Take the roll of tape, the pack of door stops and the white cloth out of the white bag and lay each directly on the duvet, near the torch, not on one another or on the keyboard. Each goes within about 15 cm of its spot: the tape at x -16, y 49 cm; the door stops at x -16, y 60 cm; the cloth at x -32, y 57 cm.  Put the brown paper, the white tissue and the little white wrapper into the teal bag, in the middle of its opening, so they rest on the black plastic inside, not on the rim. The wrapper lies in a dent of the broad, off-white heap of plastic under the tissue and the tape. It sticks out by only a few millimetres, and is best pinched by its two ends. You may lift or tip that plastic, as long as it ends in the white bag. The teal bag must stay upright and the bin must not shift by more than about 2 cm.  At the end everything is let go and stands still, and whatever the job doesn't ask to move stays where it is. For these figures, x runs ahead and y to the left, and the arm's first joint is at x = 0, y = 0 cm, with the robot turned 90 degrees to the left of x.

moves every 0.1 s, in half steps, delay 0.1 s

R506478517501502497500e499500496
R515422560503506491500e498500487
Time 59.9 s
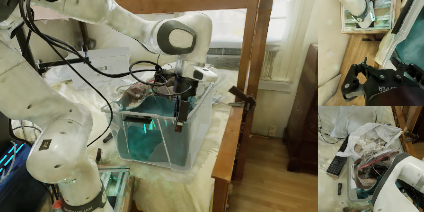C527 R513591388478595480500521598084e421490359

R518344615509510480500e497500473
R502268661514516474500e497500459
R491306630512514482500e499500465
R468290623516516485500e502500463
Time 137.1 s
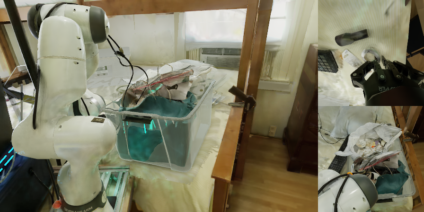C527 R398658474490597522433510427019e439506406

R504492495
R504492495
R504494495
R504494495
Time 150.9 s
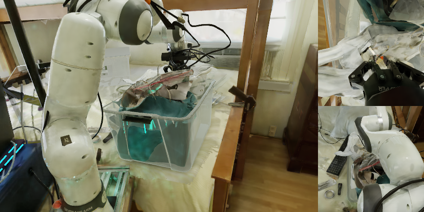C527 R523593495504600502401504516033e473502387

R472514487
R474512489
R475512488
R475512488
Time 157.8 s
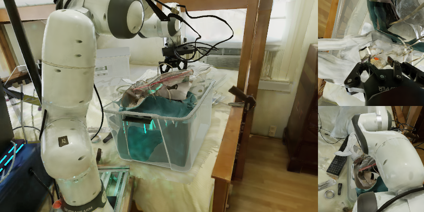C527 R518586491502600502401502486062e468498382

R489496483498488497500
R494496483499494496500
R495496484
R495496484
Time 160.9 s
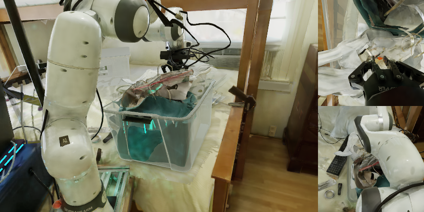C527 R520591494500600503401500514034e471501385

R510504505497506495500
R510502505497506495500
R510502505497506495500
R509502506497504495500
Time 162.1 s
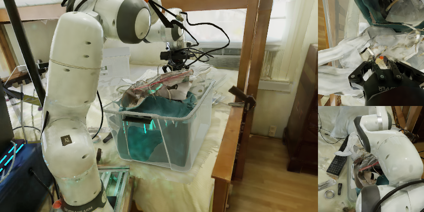C527 R522591495503600501401503516034e472502386

R498498497
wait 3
R492500498
R485500495
R482500495
R478500493
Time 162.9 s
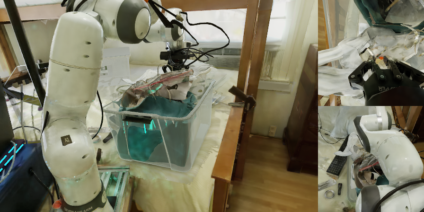C527 R521591494503600501401503516034e472502386

R476502489
R474504486
R479502485
R482502488
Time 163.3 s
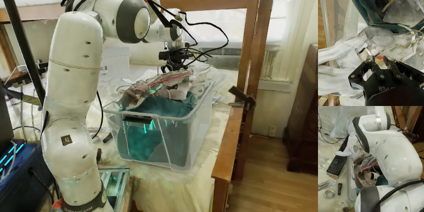C527 R520592495503600501401503515034e471501386

R485502488
R487500492
R487500492
R487500492
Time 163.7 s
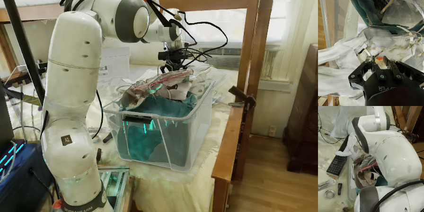C527 R519592494503600500401503515034e471501386

R488500493
R492500495
hold
hold
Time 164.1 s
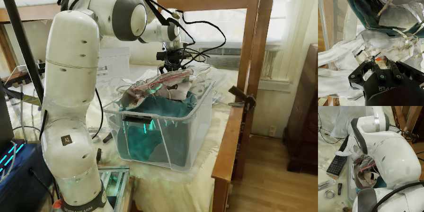C527 R517591493503600500401503516034e469500385

hold
R503502501
hold
R502500503
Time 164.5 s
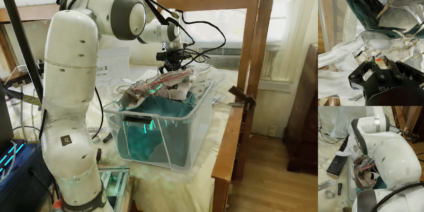C527 R518592493503600501401503516034e469500384

R501500504
R501500504
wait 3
R506502506
R513504508
R513504508
R511510510
R511516510
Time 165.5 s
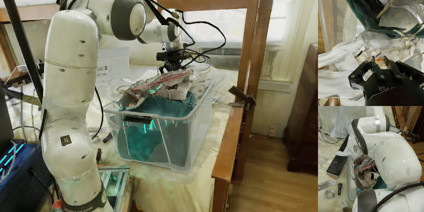C527 R518592493503600501401503517034e469500384

R508514509
R510512508
R509508506
R509506506
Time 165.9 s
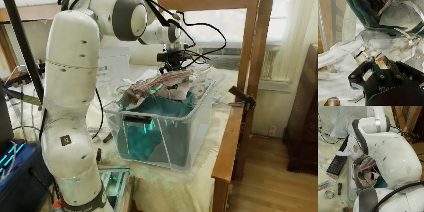C527 R518593493502600501401502517034e470500385

R509504506
R509506506
R509504506
R509504506
R508502505
R504502502
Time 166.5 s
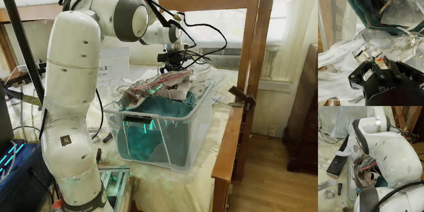C527 R519593494503600501401502517034e471501385

hold
hold
hold
hold
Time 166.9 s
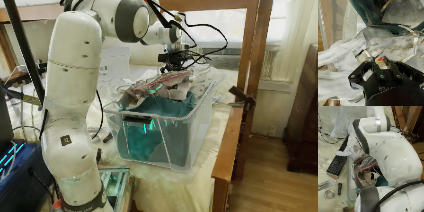C527 R519594494503600501401503516034e471501386

hold
hold
R504500495500500500486
R509500492500500500486
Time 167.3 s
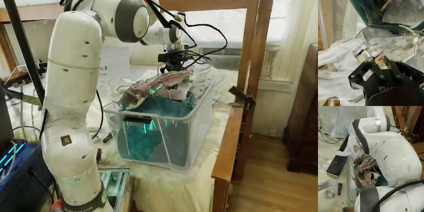C527 R519594494503600501401503516032e471501386

R511498488500500500489
R511500488
R507500488
R505500490
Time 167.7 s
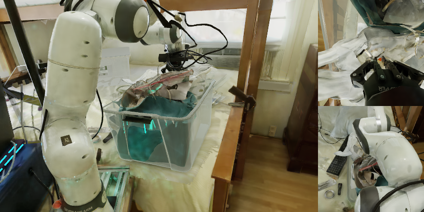C527 R520594494503600501401503516020e471501386

R505500490
R503500491
R503500491
R503500491
R503500491
R502500492
R502500492
R500500493
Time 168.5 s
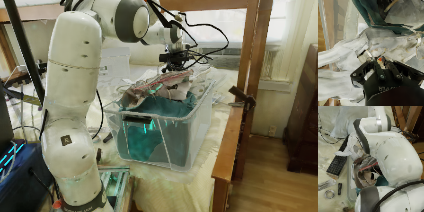C527 R521594494503600501401503516020e471501386

R498500494
R498500494
R497500495
R497500495
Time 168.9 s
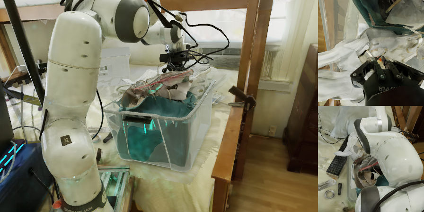C527 R521594493503600501401503516020e471501385

R497500495
R497500495
R496500498
R496500498
R496500498
hold
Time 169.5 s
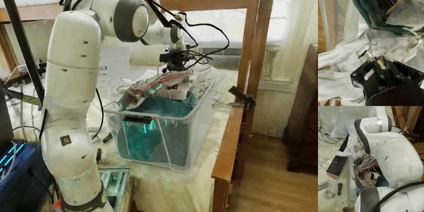C527 R521593493503600502401503516020e471501385

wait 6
R495500496
R493498493
R492490491
R491484489
R491476489
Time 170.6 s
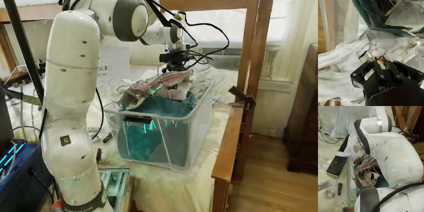C527 R521593492503600502401503516020e470500384

R492470488
R492462488
R494458487
R495464489
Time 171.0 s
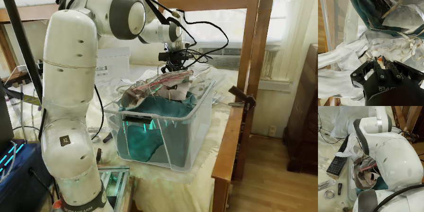C527 R519591491503600502401502516020e469499383

R499472491
R502480492
R502484492
R503484493
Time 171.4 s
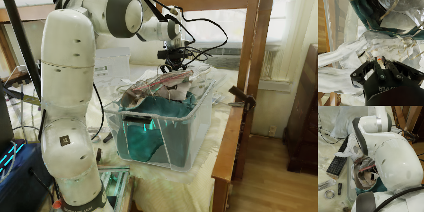C527 R519589491503600502401503516020e468498383

R503484493
R503486493
R504488495
R505490497
R506494498
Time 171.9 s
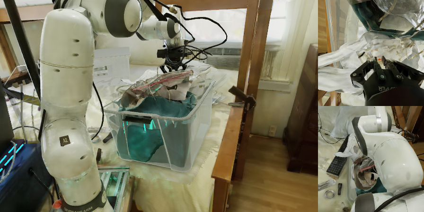C527 R518587490503600502401503516020e467498382

R504498499
hold
hold
R503504501
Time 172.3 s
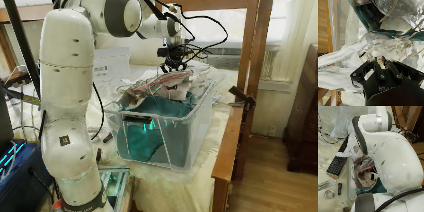C527 R519587490503600501401503516020e467498382

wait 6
R496504501
R488504500
R488504500
R484506501
R477508501
R477508501
R477508501
R477508501
R478508500
R480506499
R487504499
R493502500
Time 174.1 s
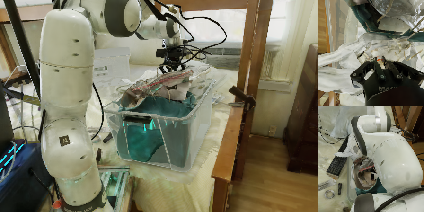C527 R517588490503600501401503515020e467498382

hold
hold
R507492510
R509492513
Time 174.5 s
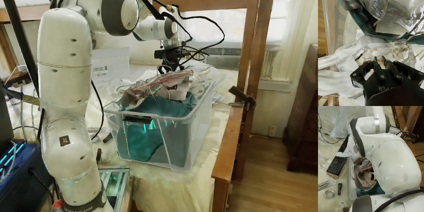C527 R515588488503600499401503515020e465497381

R509494513
R509496513
R506496513
R505498511
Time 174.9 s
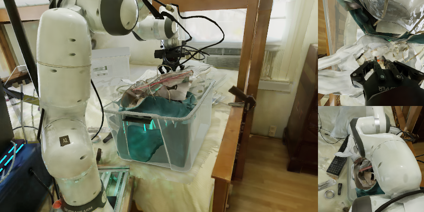C527 R516588488503600500401503516020e465497381

R502498511
R501498509
R500500507
R499502506
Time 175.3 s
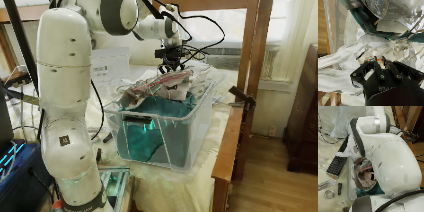C527 R516587489504600501401503516020e465497381

R499504506
R498504504
R499504503
hold
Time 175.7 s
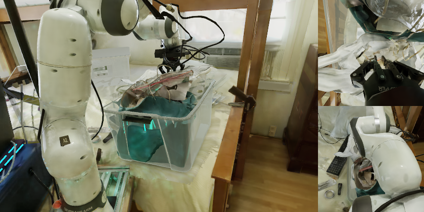C527 R516587490503600502401503516020e465497382

hold
hold
hold
hold
